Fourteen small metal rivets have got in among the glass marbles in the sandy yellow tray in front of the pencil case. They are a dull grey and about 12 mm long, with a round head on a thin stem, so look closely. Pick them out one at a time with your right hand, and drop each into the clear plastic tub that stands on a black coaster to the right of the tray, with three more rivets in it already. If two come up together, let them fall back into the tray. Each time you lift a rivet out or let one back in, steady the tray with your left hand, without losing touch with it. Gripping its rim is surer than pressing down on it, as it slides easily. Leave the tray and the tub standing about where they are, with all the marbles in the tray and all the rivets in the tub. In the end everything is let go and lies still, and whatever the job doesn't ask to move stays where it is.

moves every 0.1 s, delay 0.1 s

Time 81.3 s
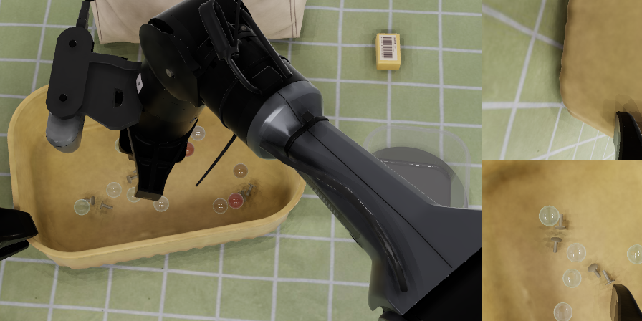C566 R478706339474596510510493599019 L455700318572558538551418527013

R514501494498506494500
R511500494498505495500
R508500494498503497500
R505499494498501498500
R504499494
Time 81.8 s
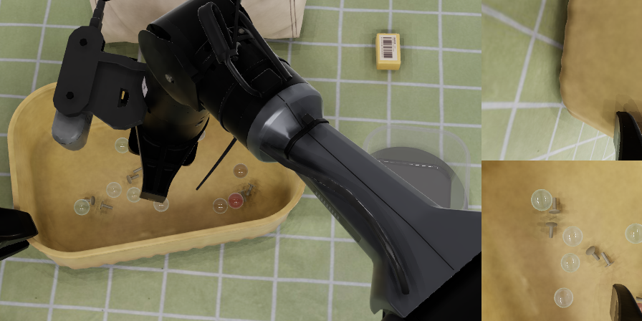C566 R481707339479597511517493598019 L455700318572558538551418527013

R503499495
R503499495
R503499495
R502500497
R502500498
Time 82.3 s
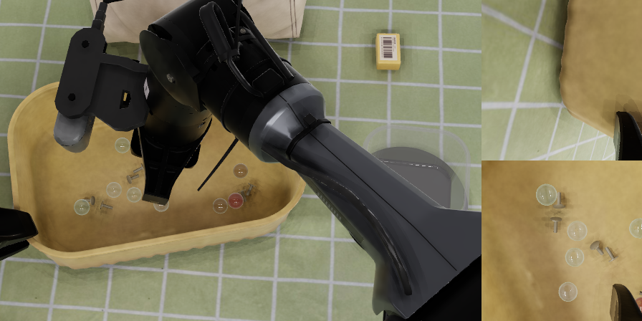C566 R482706338480597510517493598019 L455700318572558538551418527013

hold
hold
hold
hold
R498501500502494497500
R496502500505487495500
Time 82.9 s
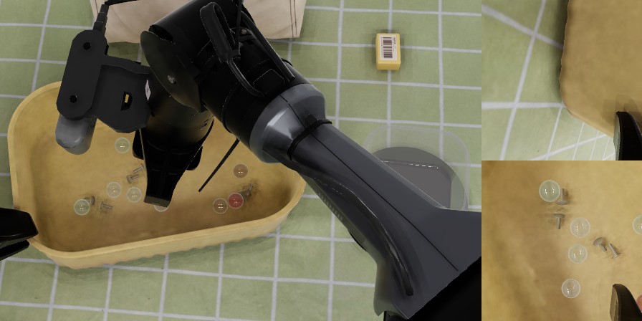C566 R482706338481598509517494598019 L455700318572558538551418527013

R495502501507483494500
R494504501508481494500
R494505502508480494500
R494505502508480494500
R494506503508480493500
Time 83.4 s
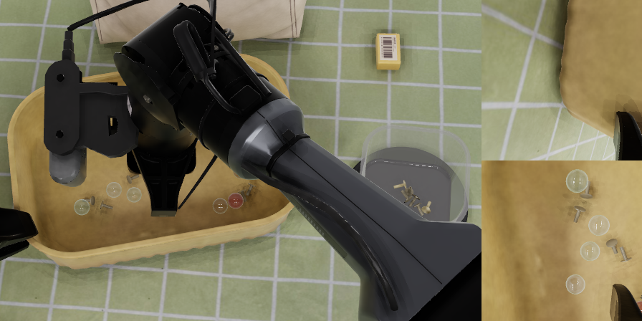C566 R481707336486598513493486599019 L455700318572558538551418527013

R494506504508481493500
R493505504508481493500
R494505504508481493500
R495511504506486496500
R496517504503492498500
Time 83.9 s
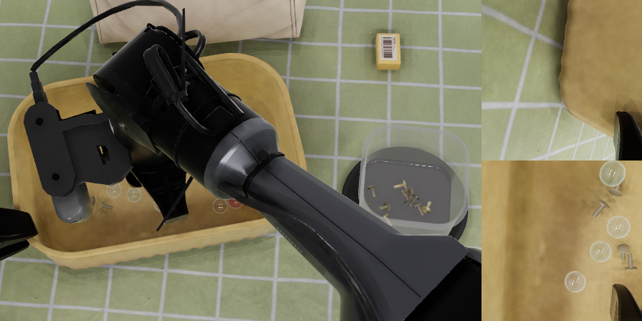C566 R480708337492598518466480592019 L455700318572558538551418527013

R497522504502497500500
R498524504
R498518504501499500495
R498512503501499500495
R498507503500499500492
